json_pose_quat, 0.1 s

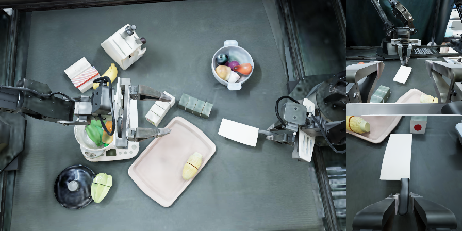R -60 -300 45, 16 60 -79, 95 -31 -5, 15. L -29 -26 197, -10 -99 -4, -99 10 1, 65. Camera -213 -29 798, 29 -2 -96, -8 -100 -1
{"right": {"position": [-0.060, -0.300, 0.045], "rotation": [0.209, -0.770, -0.549, -0.250], "gripper": 0.015}, "left": {"position": [-0.029, -0.026, 0.197], "rotation": [0.518, 0.485, -0.532, 0.462], "gripper": 0.065}}

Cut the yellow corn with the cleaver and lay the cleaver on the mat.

{"right": {"position": [-0.066, -0.298, 0.052], "rotation": [0.216, -0.773, -0.544, -0.244], "gripper": 0.000}}
